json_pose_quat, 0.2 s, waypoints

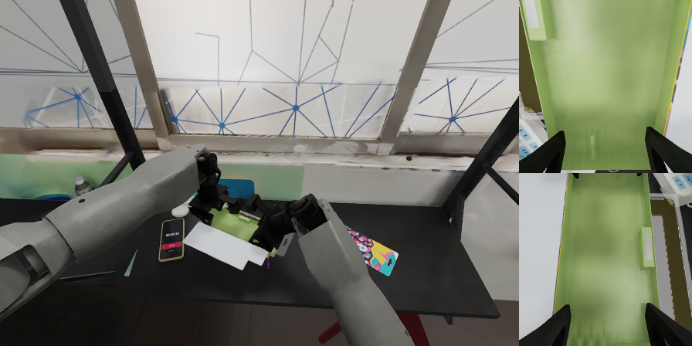R 604 72 143, 29 60 -74, 91 -42 2, 60. L 668 207 145, 2 -1 -100, -90 43 -2, 63. Base. Camera 155 59 747, 76 1 -64, 0 -100 -1
{"right": {"position": [0.604, 0.072, 0.143], "rotation": [0.186, -0.786, -0.505, -0.305], "gripper": 0.060}, "left": {"position": [0.668, 0.207, 0.145], "rotation": [0.003, -0.535, 0.845, -0.011], "gripper": 0.063}, "base": [0.000, 0.000, 0.000]}

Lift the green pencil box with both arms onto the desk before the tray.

{"right": {"position": [0.596, 0.076, 0.114], "rotation": [0.191, -0.789, -0.501, -0.301], "gripper": 0.073}, "left": {"position": [0.660, 0.210, 0.116], "rotation": [0.000, -0.533, 0.846, -0.004], "gripper": 0.073}}
